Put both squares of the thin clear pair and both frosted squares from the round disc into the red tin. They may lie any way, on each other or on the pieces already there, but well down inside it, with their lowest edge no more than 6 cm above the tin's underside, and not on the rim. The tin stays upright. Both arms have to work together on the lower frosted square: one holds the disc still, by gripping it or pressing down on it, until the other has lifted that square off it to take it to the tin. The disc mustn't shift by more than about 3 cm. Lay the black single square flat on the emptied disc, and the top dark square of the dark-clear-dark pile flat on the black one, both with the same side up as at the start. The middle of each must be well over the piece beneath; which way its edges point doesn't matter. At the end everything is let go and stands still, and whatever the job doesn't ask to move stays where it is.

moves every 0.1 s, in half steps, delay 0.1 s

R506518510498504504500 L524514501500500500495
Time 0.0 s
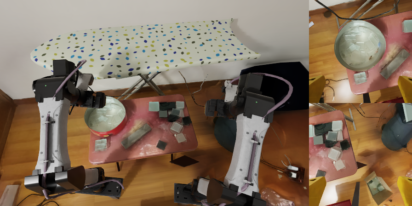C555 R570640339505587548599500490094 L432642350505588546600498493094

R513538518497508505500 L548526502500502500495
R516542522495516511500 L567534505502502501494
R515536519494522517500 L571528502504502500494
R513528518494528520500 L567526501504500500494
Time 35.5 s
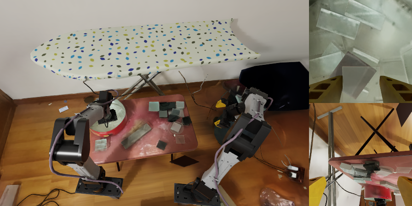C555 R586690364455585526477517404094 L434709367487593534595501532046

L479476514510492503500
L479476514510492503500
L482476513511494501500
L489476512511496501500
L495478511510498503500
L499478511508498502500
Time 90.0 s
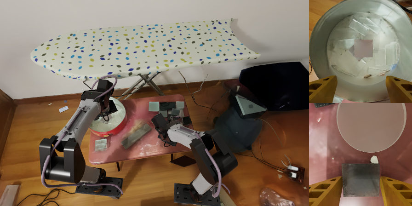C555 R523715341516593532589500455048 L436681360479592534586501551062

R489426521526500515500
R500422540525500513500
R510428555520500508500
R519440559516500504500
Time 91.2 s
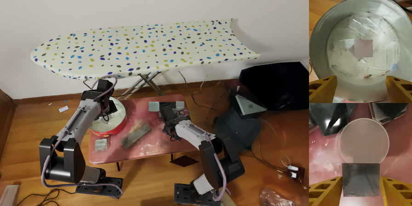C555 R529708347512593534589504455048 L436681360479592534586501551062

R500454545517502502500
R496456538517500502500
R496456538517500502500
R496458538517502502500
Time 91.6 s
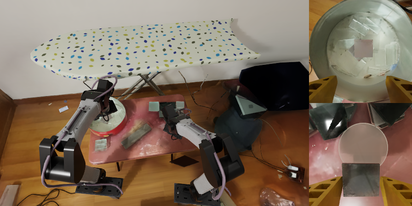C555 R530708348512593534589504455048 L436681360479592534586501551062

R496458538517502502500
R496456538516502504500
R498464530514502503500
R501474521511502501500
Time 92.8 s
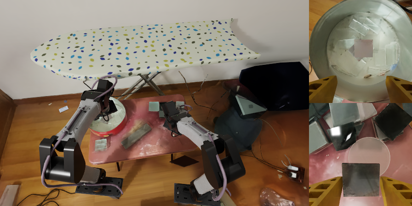C555 R529702352512591540589508455048 L436681360479592534586501551062

hold
R507518513494500499500
R516530522488498496500
R519538521486498497500
R517552511480496494500
R512552506479494496500
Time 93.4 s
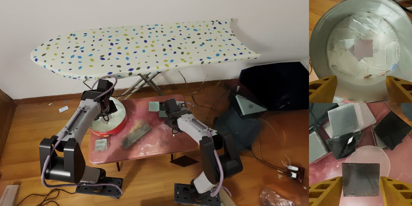C555 R532703356513591539588507454048 L436681360479592534586501551062

R509550505481494497500
R510548498481496497500
R507546495483496498500
R505544494483496498500
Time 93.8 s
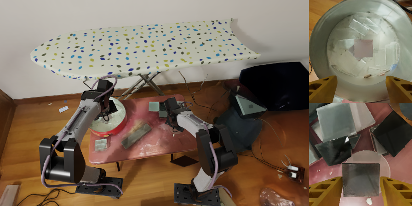C555 R533708358515593534589503454048 L436681360479592534586501551062

R504538493485496499500
R503538490485496499500
R503540486485496499500
R503540486485496499500
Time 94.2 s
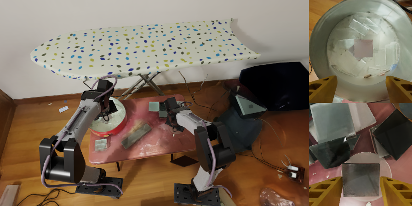C555 R534710359516593532589501454048 L436681360479592534586501551062

R503536486485498499500
R503532486487498500500
R502530487488498501500
R502528487488498501500
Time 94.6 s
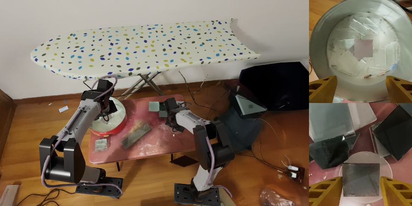C555 R534711358516594531589500454048 L436681360479592534586501551062

R502528487488498501500
R501524489491498500500
R500514491494498499500
R501508494
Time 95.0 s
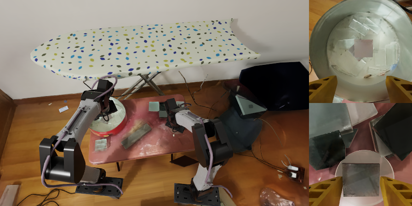C555 R534714358516595528589498455048 L436681360479592534586501551062

R501506494
R503504495
R503504495
R503504495
R502504496
R502502496
R502502496
R502502496
R502502496
R502502496
R502502496
R502502496
R502502496498500499518
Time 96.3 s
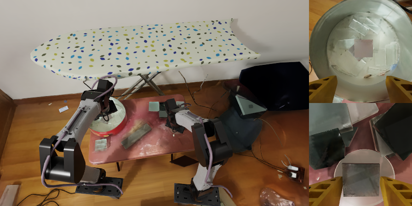C555 R534714357516595527589498455048 L436681360479592534586501551062

R502502496498500499518
R499502497499500502510
R495502497
R495504497
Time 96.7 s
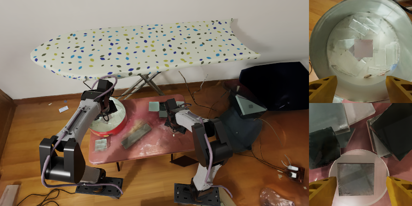C555 R535714357517595527589497455065 L436681360479592534586501551062

R496504498
R495486502504498505500
R494470508509498505500
R492448512517498506500
R493426519525500508500
R504428527523496507500
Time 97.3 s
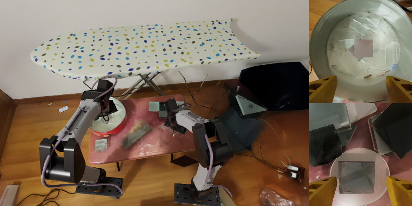C555 R534713357515595528589499455065 L436681360479592534586501551062

R518442531518494505500
R525462531512480499500
R524466532508466497500
R519464532509454496500
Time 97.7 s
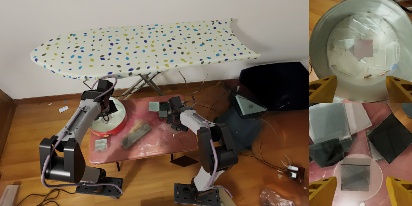C555 R537709359511594531591503459065 L436681360479592534586501551062

R517464533509450496500
R514462534509446496500
R513460536509446496500
R514458539511444497500
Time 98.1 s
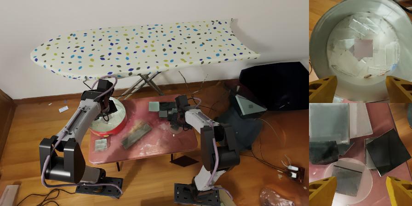C555 R541709360505595530598501480065 L436681360479592534586501551062

R514456543511444497500
R514460543509444496500
R513464540509444496500
R514470539507444495500
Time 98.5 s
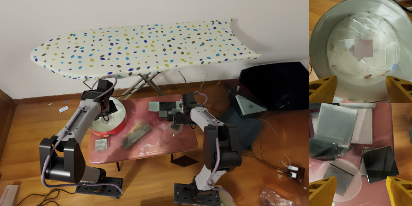C555 R544707363498595530600500505065 L436681360479592534586501551062

R513474536505448494500
R507474535507458495500
R507474535510472498500
R510474532509482500500
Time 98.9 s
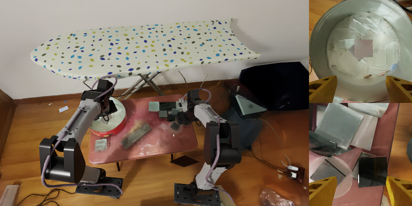C555 R546706365493596528596499528065 L436681360479592534586501551062

R515474532509488500500
R515474532509490500500
R510474532509492500500
R506476528509494500500
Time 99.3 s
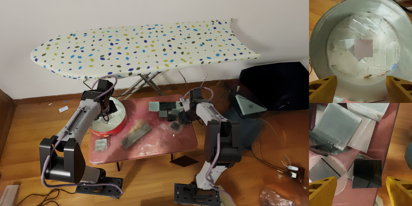C555 R548706366491596527594499533065 L436681360479592534586501551062

R502476526509498500500
R503478524509498500500
R503478524509500500500
R503478524509500500500
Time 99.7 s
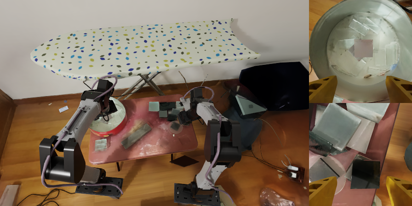C555 R549705367491596528594499535065 L436681360479592534586501551062

R502480521507500499500
R503488513
R501494507
hold
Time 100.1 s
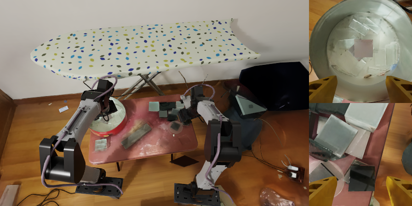C555 R549703369491595531594498535065 L436681360479592534586501551062

hold
R505512494505502503500
R508522488509502505500
R508530475505502507500
R502530465497500505500
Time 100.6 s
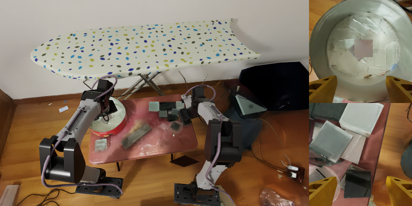C555 R550705371490593535594497534065 L436681360479592534586501551062

R497518476496500503500
R496512482
R496514482495500502500
R497520480493500501500
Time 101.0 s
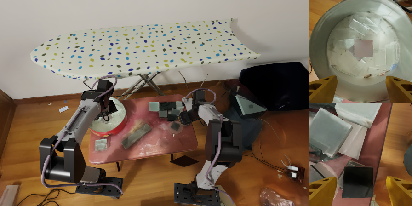C555 R551708369489593534594499533065 L436681360479592534586501551062

R495524479492500503500
R496528478490500502500
R496526478490500502500
R497522480493500501500
R497518480493500501500
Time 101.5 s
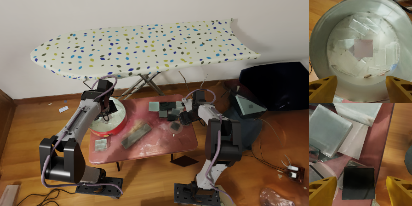C555 R551709369489594533594499533065 L436681360479592534586501551062

R497518480493500501500
R497518480493500501500
R497518480493500501500
R496516482
R497512487
R497506492
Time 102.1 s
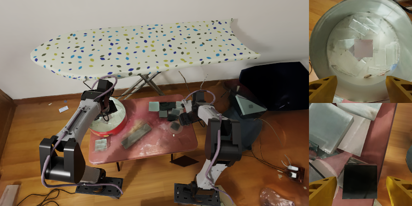C555 R551711367489595531594500533065 L436681360479592534586501551062

R498504495
hold
hold
hold
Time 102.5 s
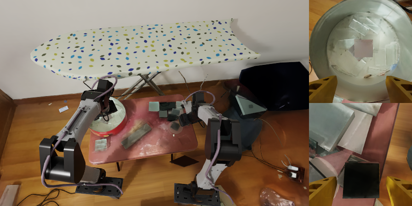C555 R550711366489595530594501533065 L436681360479592534586501551062

hold
R497498501502500501495
R499498502502500501495
R499498502502500501494
R499496502503500499494
R501496503503500499494
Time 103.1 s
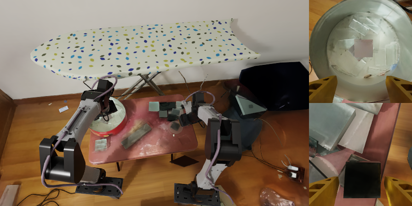C555 R550712366488595529594501534058 L436681360479592534586501551062

R501496503503500499494
R502494505503500499494
R502494505503500499494
R501496503503500499494
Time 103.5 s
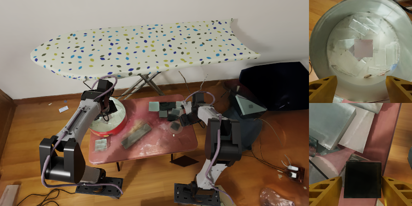C555 R550712366488595529594501534049 L436681360479592534586501551062

R501496503503500499494
R501496503500500500494
R502496501500500500495
R501496503500500500495
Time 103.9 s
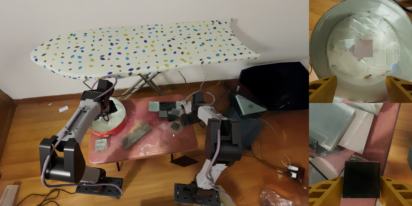C555 R550712366488595530594501534046 L436681360479592534586501551062

R500480504505500498507
R500464509510500498500
R502442514517500497500
R503422517523500498500
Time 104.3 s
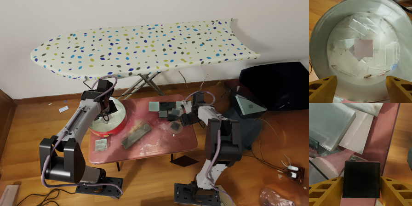C555 R550710366488594531594501534046 L436681360479592534586501551062

R483428494520510501500
R462444469514518503500
R463470463505518503500
R459488461504526506500
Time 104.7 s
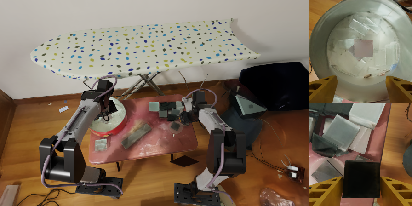C555 R547700365489591540595498531046 L436681360479592534586501551062

R465498462502532505500
R465500459504534506500
R473494473504530506500
R481494479504526505500
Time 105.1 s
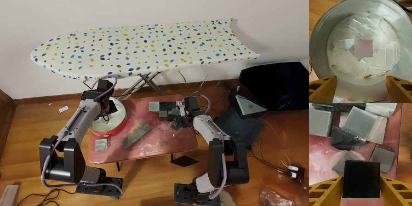C555 R540701358491591541598501520046 L436681360479592534586501551062

R484496483504520502500
R484498483504516502500
R488496487504514500500
R489494490504512500500
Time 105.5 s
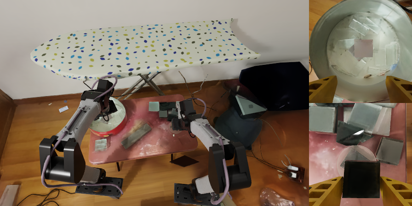C555 R536701355492590542599503512046 L436681360479592534586501551062

R491494491504510500500
R491494491504510500500
R491494491504508500500
R494494495505508498500
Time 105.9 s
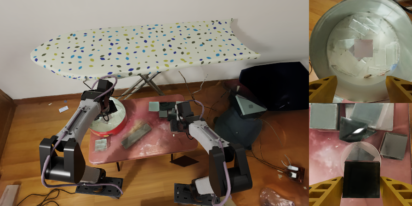C555 R534702353493590542600503509046 L436681360479592534586501551062

R498492499505506498500
R502492501505504498500
R501492503
R501494503
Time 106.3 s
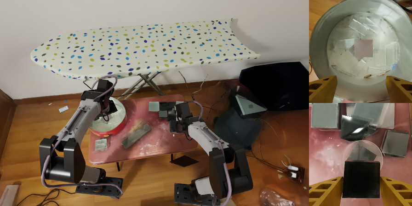C555 R534702352494590543600503507046 L436681360479592534586501551062

R501494503
R502494501
R500496500
hold
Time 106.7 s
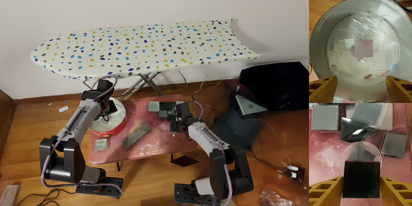C555 R534701352495589544600503507046 L436681360479592534586501551062

hold
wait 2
R493516514494500499500
R488530528487500498500
R486532531487500498500
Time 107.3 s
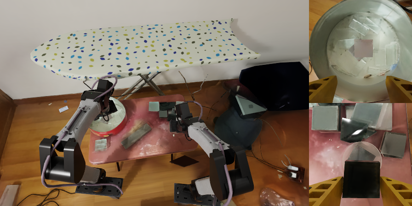C555 R534702352495590543600502506046 L436681360479592534586501551062

R489528535489500499500
R492520534492500498500
R494520533492500498500
R496522525492500498500
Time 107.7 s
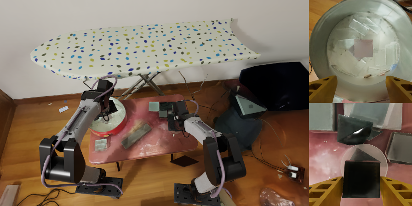C555 R533707355497593538600501506046 L436681360479592534586501551062

R499520520494500499500
R500518518494500499500
R499512520
R500512518496500500500
